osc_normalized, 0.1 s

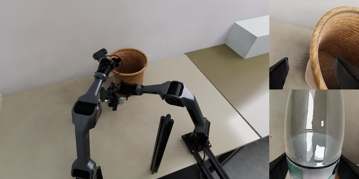R 382 97 116, 50 32 -81, 87 -20 46, 65. L 507 54 261, 73 -13 -67, 12 -94 31, 65. Camera -294 176 948, 63 -23 -75, -33 -94 1

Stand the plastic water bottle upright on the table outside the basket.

[0.031, 0.133, 0.040, 0.154, -0.015, -0.012, -0.18, 0.000, 0.000, 0.000, 0.000, 0.000, 0.000, -0.31]
